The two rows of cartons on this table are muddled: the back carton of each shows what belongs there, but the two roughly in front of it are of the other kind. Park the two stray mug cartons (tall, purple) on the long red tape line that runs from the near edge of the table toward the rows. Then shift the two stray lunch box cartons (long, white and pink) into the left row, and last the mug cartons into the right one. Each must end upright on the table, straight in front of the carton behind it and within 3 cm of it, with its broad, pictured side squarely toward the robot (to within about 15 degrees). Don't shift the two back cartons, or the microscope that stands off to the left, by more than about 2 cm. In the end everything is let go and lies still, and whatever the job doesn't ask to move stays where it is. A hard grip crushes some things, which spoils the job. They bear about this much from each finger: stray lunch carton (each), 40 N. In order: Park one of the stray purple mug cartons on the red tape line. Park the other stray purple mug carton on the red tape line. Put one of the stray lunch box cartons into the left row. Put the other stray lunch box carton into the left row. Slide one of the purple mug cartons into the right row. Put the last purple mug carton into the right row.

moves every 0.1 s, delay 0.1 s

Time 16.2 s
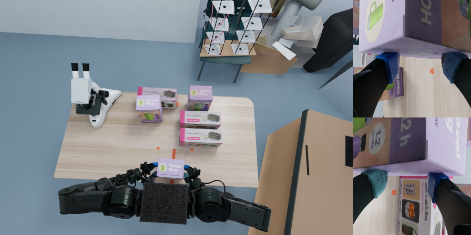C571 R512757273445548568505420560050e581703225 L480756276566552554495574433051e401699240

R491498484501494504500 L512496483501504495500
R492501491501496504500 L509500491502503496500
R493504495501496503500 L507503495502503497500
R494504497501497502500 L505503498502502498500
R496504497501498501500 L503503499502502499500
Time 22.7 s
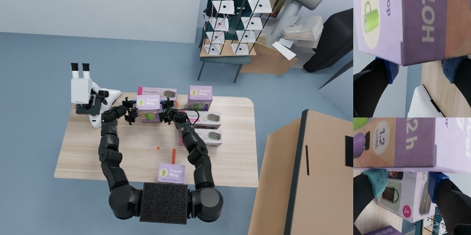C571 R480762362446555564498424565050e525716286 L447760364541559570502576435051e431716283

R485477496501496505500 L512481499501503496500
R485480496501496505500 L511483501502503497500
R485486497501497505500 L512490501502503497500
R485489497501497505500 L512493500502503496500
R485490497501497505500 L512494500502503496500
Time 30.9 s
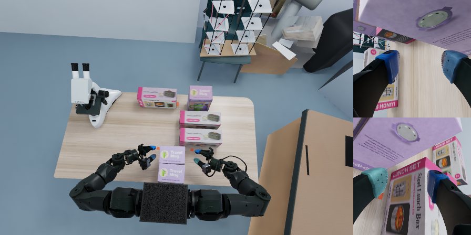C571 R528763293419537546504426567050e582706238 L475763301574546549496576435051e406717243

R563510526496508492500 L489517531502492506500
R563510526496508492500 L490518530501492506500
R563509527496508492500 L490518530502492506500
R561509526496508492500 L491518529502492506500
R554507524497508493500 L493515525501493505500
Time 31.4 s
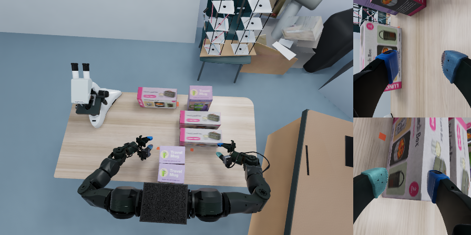C571 R560769304432553551503433574050e581707243 L469771316560552561496578438051e411724247

R547506521497507495500 L494513522500494504500
R533505514497504497500 L496510516500495503500
R523502512499504497500 L497507511501497502500
R511500507 L499503505
R502499503 L500501502
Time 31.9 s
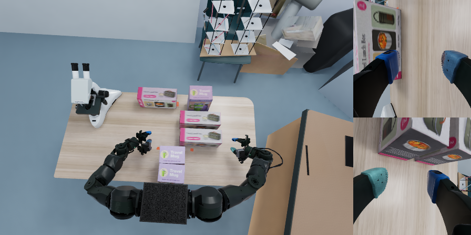C571 R580772310442561554505436577050e577713253 L466777324551555566497578438051e415728251

R498499501 L502499501
R498499501
L502500501
hold
hold
hold
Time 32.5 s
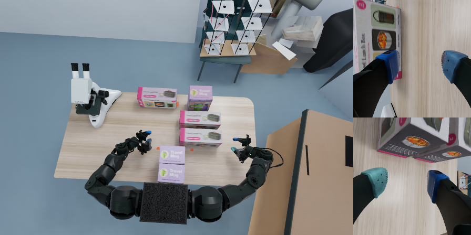C571 R580772310442561554505436577050e576714254 L466777325551555566497578438051e415728251

hold
R494504504 L502501501
R489508507 L503502502
R479514513 L505503504500501499500
R474518516 L506504505499502499500
R474517516 L505503505
R480515514 L504503504500501499500
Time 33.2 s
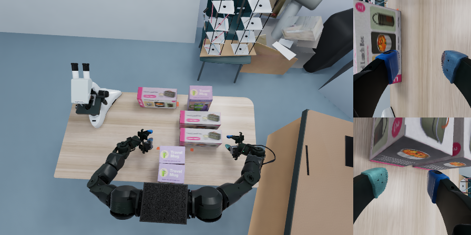C571 R569779317440559553505436577050e573717257 L468778327552554566497579438051e417730253

R486510509 L503502502
R488506506 L501501500
R481503502500498502500
R478502499500497504500
R468501498500496506500
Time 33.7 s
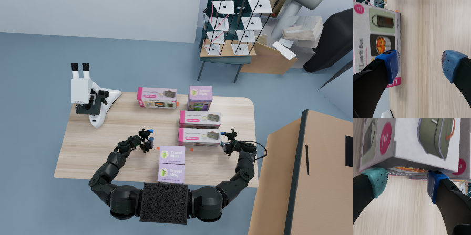C571 R564781321441560554503435576050e570719260 L469779327553554565497578438051e418730254

R459500499500495507500
R450499500500493509500
R446499500500493509500
R449500500500494509500
R455499499500495508500
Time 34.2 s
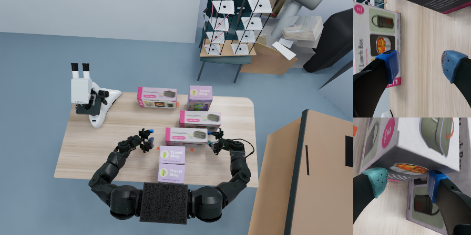C571 R543781322430553548503435576050e569722258 L469779327553554565497578438051e418730254

R467500499499496505500 L507501502
R473500499499497505500 L514503504
R480497498500497505500 L520500500500502497500
R482495497500497505500 L519497496500504496500
R486492497500497505500 L514494495500504496500
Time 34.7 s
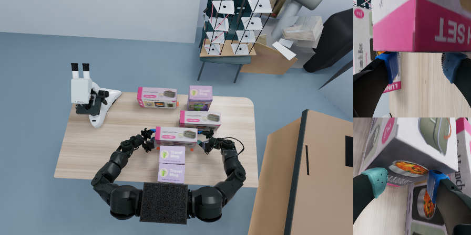C571 R531781322424548545504435576050e566724259 L472780328553554566497579438051e420732255

R487490497500497505500 L513492496500503497500
R488484498501497505500 L512486496500503497500
R487479498501497505500 L512480496500503496500
R487483499501497505500 L512483497501503495500
R487489500501498505500 L512488498501503495500
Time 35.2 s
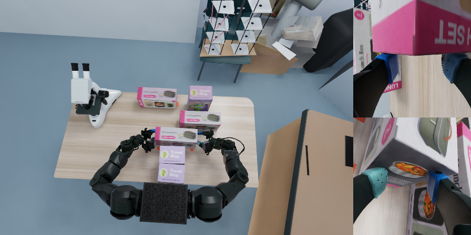C571 R531779321424549543503437577050e568723258 L473777327553556564495577437051e419731255

R488493499501498505500 L512492497501503496500
R488493499501498505500 L512492497501503496500
R488493499501498505500 L512492498501503495500
R488493499501498505500 L512493498501503495500
R488493499501498504500 L511493498501503496500
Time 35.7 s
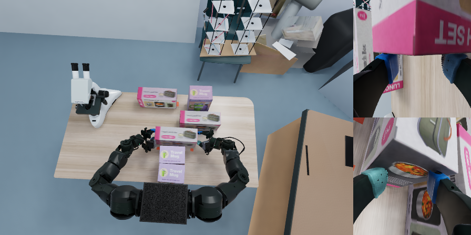C571 R531778321424549543504437577050e568723257 L473777327553555564495578437051e419730254

R489494498501498504500 L511494497501503496500
R489495498501497504500 L511495497500503496500
R489495498501497504500 L511495497500503496500
R489495499501497504500 L511495497500503496500
R489495499501497504500 L511495497500503496500
